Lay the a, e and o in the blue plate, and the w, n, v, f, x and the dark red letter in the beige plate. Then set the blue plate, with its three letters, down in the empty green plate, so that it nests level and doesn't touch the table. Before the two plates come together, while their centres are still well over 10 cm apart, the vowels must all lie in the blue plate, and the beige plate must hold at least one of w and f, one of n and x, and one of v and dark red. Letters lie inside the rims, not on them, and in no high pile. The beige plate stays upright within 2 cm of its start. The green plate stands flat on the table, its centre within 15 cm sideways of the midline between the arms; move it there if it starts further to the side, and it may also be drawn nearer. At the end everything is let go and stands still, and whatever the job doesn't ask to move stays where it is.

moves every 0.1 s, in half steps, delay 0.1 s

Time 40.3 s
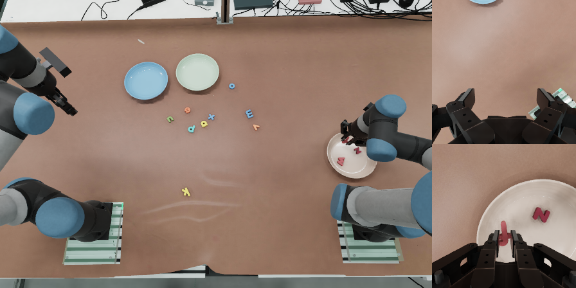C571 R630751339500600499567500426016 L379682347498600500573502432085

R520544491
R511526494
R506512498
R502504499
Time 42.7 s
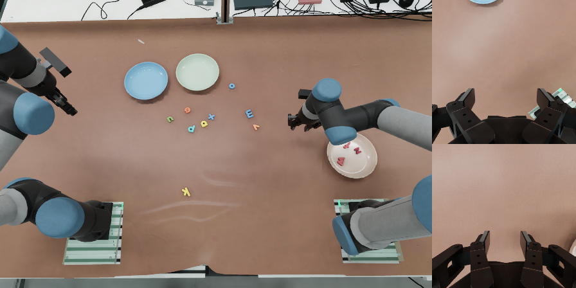C571 R575744353500600500600500495043 L379682347498600500573502432085

R280518549500420500500
R311536541500428500500
R340554535500434500500
R389558522500450500500
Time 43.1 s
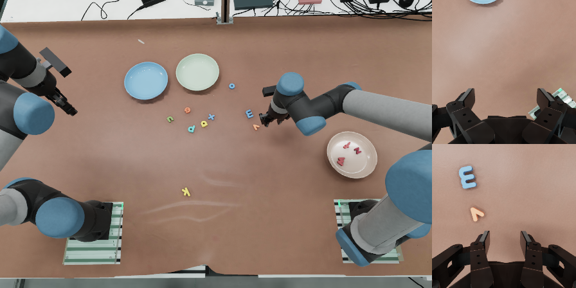C571 R553746358500600500597500523043 L379682347498600500573502432085

R426558513500464500500
R458544506500478500500
R476530504500488500500
R488518502500494500500
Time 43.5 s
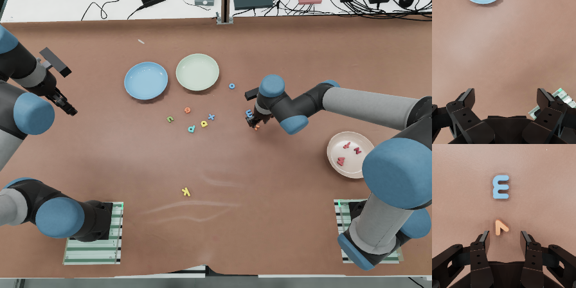C571 R542752361500600500592500540043 L379682347498600500573502432085

R492510501
R494504500
R496502499
R496502499
